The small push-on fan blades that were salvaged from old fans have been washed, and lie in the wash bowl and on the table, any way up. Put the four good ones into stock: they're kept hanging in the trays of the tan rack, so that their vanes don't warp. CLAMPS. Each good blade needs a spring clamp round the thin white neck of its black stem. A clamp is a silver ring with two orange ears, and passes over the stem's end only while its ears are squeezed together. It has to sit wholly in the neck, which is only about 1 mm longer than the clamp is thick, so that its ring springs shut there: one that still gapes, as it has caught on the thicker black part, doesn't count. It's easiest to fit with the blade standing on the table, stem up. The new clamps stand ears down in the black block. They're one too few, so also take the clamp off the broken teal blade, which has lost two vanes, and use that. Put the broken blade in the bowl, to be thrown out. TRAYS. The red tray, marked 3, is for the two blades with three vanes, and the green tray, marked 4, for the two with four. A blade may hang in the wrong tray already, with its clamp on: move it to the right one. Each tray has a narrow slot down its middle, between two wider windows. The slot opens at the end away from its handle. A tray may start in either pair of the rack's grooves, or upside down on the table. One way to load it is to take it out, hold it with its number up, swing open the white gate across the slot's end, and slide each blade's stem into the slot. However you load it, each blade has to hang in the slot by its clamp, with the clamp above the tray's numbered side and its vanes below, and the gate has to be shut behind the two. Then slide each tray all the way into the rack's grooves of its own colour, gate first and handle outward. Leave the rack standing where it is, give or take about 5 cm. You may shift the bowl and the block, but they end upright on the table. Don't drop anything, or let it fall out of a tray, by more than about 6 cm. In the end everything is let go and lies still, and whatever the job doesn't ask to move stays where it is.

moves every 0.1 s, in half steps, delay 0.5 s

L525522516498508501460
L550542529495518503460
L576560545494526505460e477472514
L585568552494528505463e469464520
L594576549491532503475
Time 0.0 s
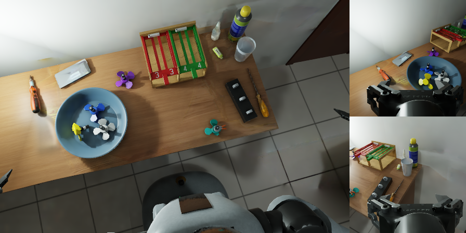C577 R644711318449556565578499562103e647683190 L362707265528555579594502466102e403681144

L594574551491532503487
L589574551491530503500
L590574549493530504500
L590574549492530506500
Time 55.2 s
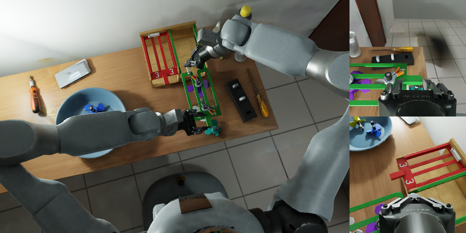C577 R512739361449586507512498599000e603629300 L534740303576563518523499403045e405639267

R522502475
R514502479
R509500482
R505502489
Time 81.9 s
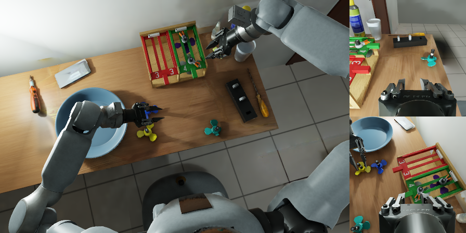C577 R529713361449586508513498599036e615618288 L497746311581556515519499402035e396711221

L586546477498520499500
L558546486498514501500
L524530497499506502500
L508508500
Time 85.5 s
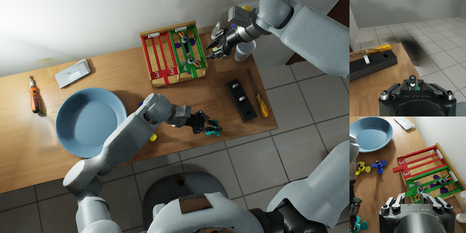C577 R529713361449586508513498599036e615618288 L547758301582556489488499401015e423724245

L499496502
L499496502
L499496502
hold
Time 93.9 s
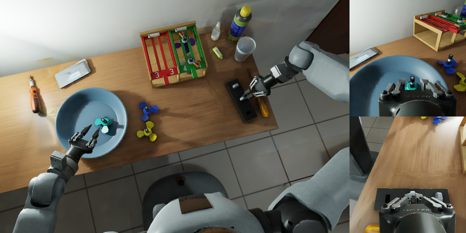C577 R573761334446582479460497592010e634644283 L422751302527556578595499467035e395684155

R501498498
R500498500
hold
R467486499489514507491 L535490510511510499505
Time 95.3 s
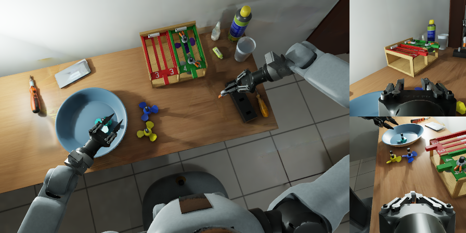C577 R543740334422562491505521598010e639645278 L453740311557525578578513439040e390689168

R381458479467546526491 L581486545515516498500
R402466477473534519491 L559494534506508500500
R419474476481524515491 L540500528
R458486488489512509491 L519504514e519522512
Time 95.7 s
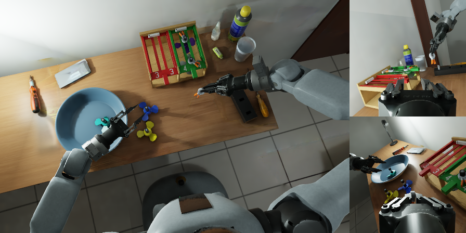C577 R520731334412546509532545583010e641649276 L478732317577503563560529425040e393706182

R484498485 L507502504e512512501
hold
hold
hold
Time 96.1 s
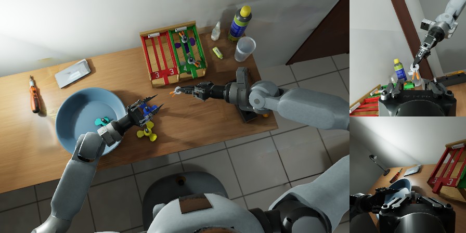C577 R501724333411536528545564562010e640652278 L490730325582499558555533423040e400718192

hold
hold
hold
hold
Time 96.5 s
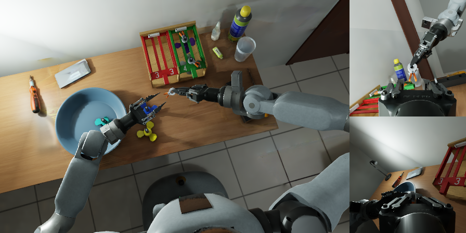C577 R499723331410535527544566560010e639653279 L491730325582499558555533423040e402721194

hold
L512502508
L524502518
L526498518
L521498514
L510500507502500501460
L503498503500500500460
L499498502500498500472
L502496501501500498488
R500500500502500501492 L502498499501500498491
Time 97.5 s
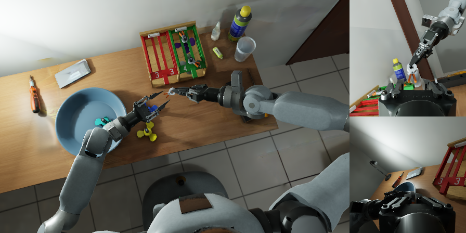C577 R499723331410535527544566560010e639653279 L495730328582499558555533423040e404723196

R500500500502500501492 L502498501500500500492
R500500500500500500492 L502498501500500500492
R500500500501500498532
R500500500501500498532
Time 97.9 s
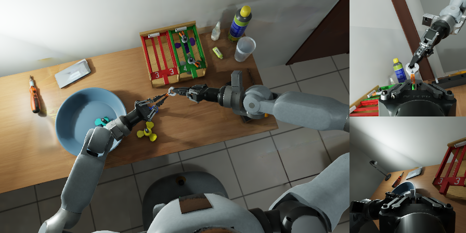C577 R499724331410535527544566560009e639653279 L496731329581499558555534424009e405723197

R499500498500500500526
R499500498500500500508
hold
hold
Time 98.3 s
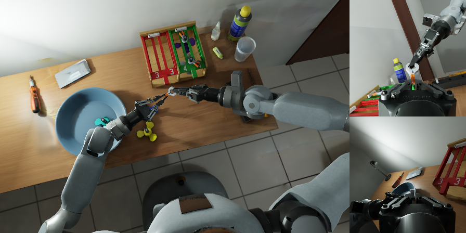C577 R499724331411535527545566560014e639653279 L496731329581499558555533424009e405724197

hold
hold
R529490492
R556478485
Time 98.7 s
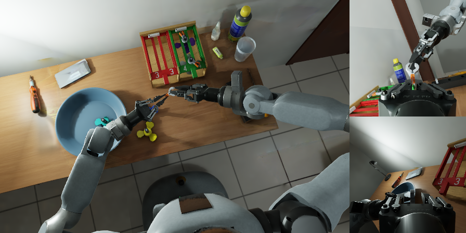C577 R499723331411535527545566561040e640653278 L496730329581499558555533424009e405724197

R564474488
R556474487
R531484493
R511492499
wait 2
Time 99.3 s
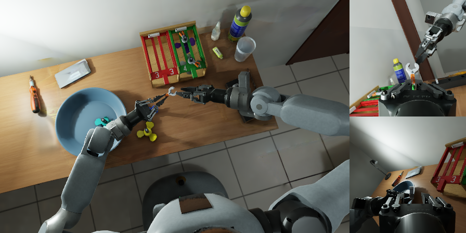C577 R507721328411536527545566561040e644653272 L496730329581499558555533424009e405724197

hold
hold
R500516465507496496500 L474520495486506513492
R500534429515490490500 L451540490474514526492
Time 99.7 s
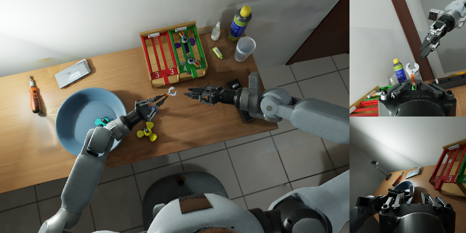C577 R511719327411536528545566560040e648653265 L496730329581499558555533424009e404722198

R495560398524482482500 L424550490464518537492
R490576391532478478500 L414560489456518543492
R475596415537472473500 L406564487453520545492
R464610444543468469500 L408566487453520545492
R453608505545468467500 L411568492457518541492e492470585
R449604552540472470500 L421566491460516536492e500474585
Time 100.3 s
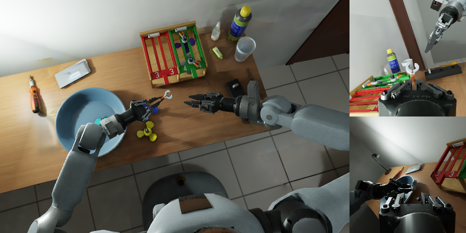C577 R511725316412539526545553572040e648654265 L488738326585521549543527414009e397716203

R457574575532480478500 L455550497477508520492
R467550570521488485500 L482532503494500507492
R485526544511494493500 L497520497
R495510515 L499510498
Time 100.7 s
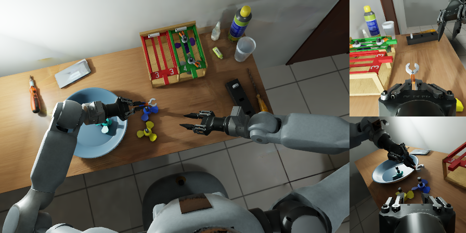C577 R505746306416551522535519592040e641655276 L469752322577560522522507403009e391706216

L499504498
hold
hold
hold
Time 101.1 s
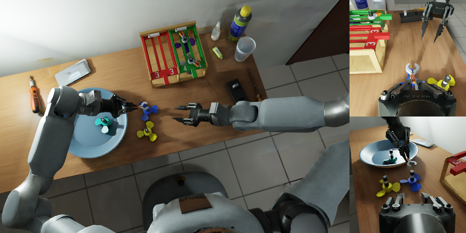C577 R498756318420556522526499597040e628655291 L464759322572568514519499402009e391704224

hold
hold
hold
hold
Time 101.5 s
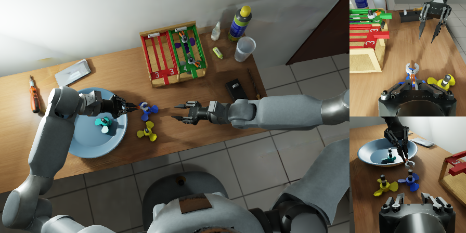C577 R498757318420556522526499597040e627656292 L464759322572568514519499402009e391704224

L501504502
L501510502
L501510502
L501512502e494488507
L501512502e492484506
L498510501
L498508501
L499508502
L500506500
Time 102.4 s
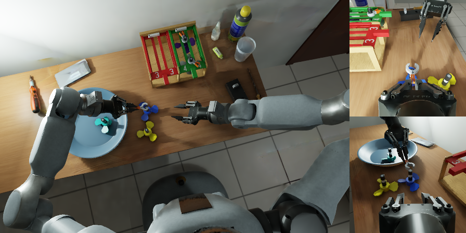C577 R498757318420556522526499597040e627656292 L464761322572568514519499402009e391704224

L502510501
L502512501e494488505
L502514501e494486507
L496508499
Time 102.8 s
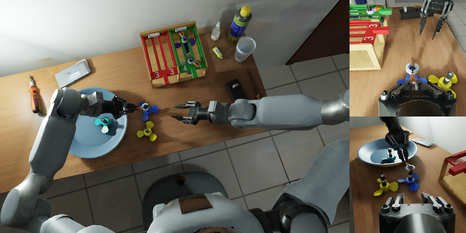C577 R498757318420556522526499597040e627656292 L464763322571569514519499402009e390703225

L498506501
L499508502
L500512500
L502514501
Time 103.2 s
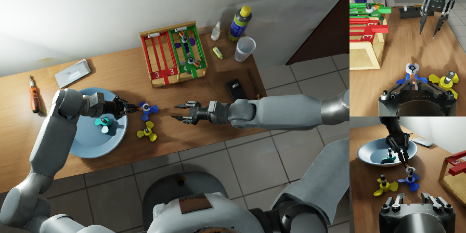C577 R498757318420556522526499597040e627656292 L464765322571569513519499402009e390702225

L500514500
L500512500
L500508500
L502504501e496492505
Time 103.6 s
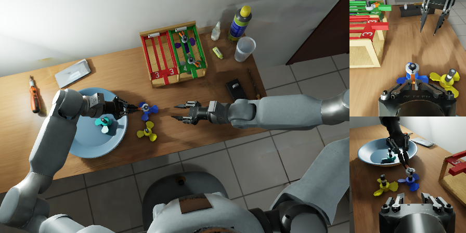C577 R498757318420556522526499597040e627656292 L464767322571569514519499402009e390702225

Le496490505
hold
hold
hold
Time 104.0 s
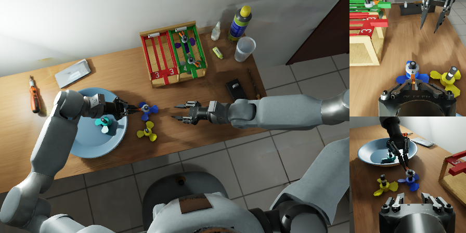C577 R498757318420556522526499597040e627656292 L464769322571569514519499402009e390702225

hold
L500496500
L498496499
hold
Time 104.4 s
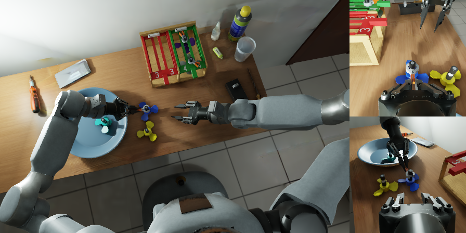C577 R498757318420556522526499597040e627656292 L464769322571569513519499402009e390701226

hold
hold
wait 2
L502500501
hold
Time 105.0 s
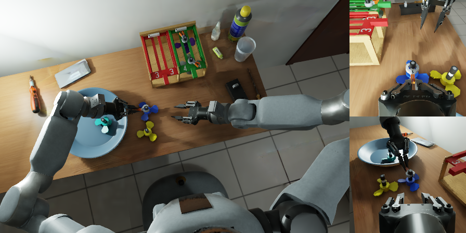C577 R498757318420556522526499597040e627656292 L464769322572569514519499402009e390701226

hold
hold
hold
L500504500
L500504500
hold
hold
hold
hold
L500502500500500500526
L501502498500500500526
L501502498500500500520
L500500500500500500505
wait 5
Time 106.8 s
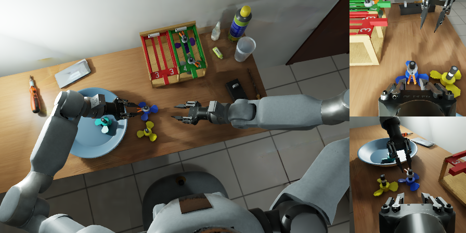C577 R498757318420556522526499597040e628655291 L464769322572568513519499402033e389701226

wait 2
R528480510499510498510 L494482498
R556462523495520494510 L486466498
R585456536492532491507 L480446498
R603462539491538489500 L478438498
R613474540491540489500 L482446499
R611484541491540489500 L485458500
R613492542491542489500 L494478498
R613494542491542489500 L498490499
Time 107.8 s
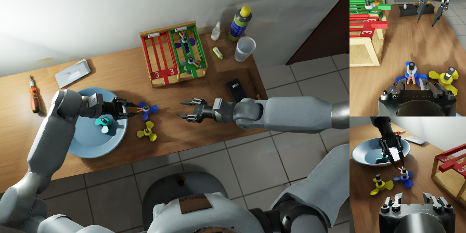C577 R509752322426561530538501592049e635653283 L462764321571569513519499402033e388699225

R615500540491542489500
R615500542491540489500 Le493482504
R613512542489540488500 Le493480504
R614522546491540487500
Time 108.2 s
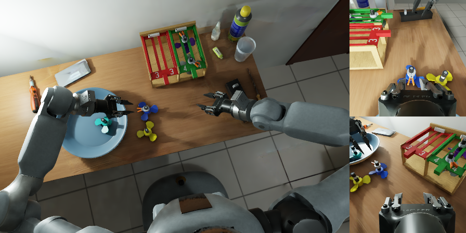C577 R532749331443570544564503577049e646651268 L459756321571569514519499402033e386695224

R589528537495532490500
R569528527496524493500
R536520511497512497500
R512510503
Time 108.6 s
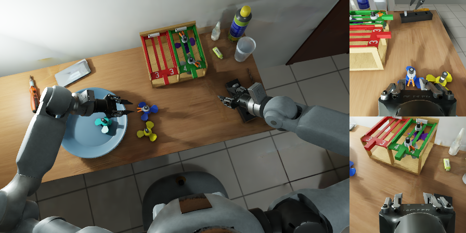C577 R556751339464578552584502555049e651652257 L459755321571569513519499402033e385694224

R501504498
R501502496
R501502496
R501502496
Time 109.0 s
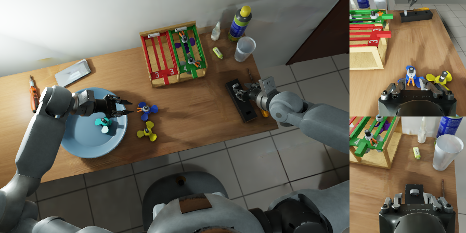C577 R570755345478581555592498540049e652653256 L459755321572569513519499402033e385693224

hold
hold
hold
hold
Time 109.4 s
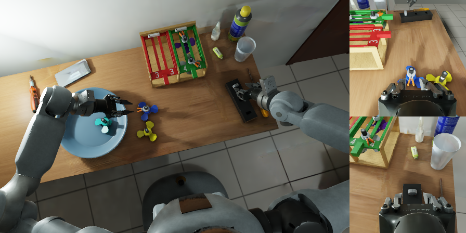C577 R570756345478581554592498540049e651653257 L459755321572569513519499402033e385693224

R496516507
R494532515499502498500
R494548521
R495552526499504496500
R496546522
R495538517
R497524518
R498518514
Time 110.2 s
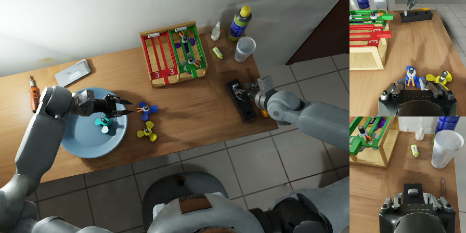C577 R568761348479581554592498539049e649652262 L459755321572569513519499402033e385693224

R499508510500500500460
R499506502500500500460
R504506499500500500462
R504506499501500498476
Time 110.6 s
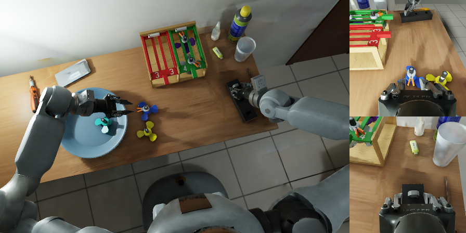C577 R567769351481582554593497537049e645652271 L459755321572569513519499402033e385693224

R504506499501500498476
R504506499499500498476
R504492499
R504480499
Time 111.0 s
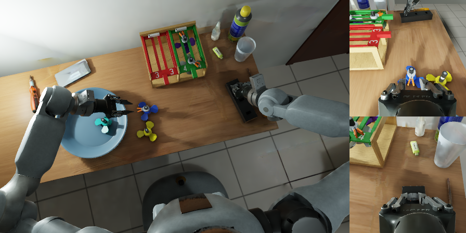C577 R566769352480581555593498538026e644652272 L459755321572569513519499402033e385693224

R504462501
R499450502
R498442506
R496440505
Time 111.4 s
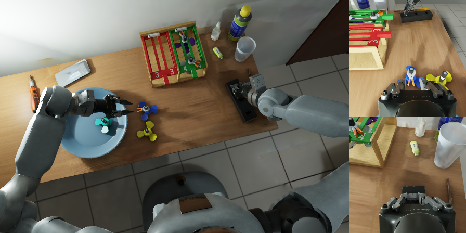C577 R567769352480582554593497538026e644652272 L459755321572569513519499402033e385693224

R498460506
R496482505
R499498502
hold
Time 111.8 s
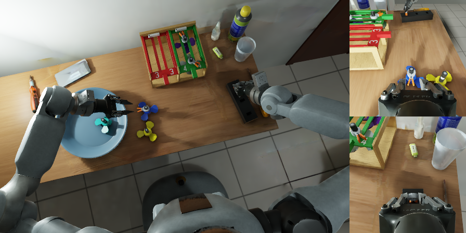C577 R567761351481582553593497538026e646651268 L459755321572569513519499402033e385693224

hold
R499498504
hold
R469484485502486513490 L522478488494498479507
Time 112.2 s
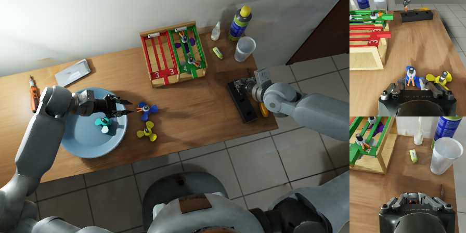C577 R567756352480582554593497538026e648650264 L459755321572569513519499402033e385693223

R441472466503472524490 L547458474489498459507
R422462448503464532490 L559448463485496445505
R407454439504458537490 L571438458481496436500
R404452436505456539490 L573436457480496434500
R405454439504456537490 L573434457482496432500
R409458440504456537490 L577450466486496448500
R409458442504456537490 L580468476488498463500
R407462439502456536490 L566478488495500480500
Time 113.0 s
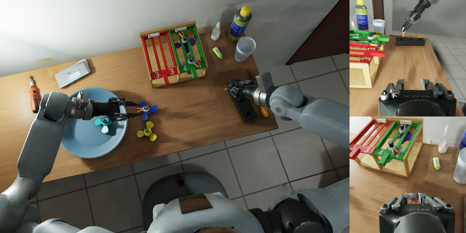C577 R550748342449572547578515561026e651652259 L472742314592537510518482403039e386698220

R405460439504456535490 L549496498
R405462439504454537490 L524500503
R405462439504454537490 L511500497
R424472455504464528490
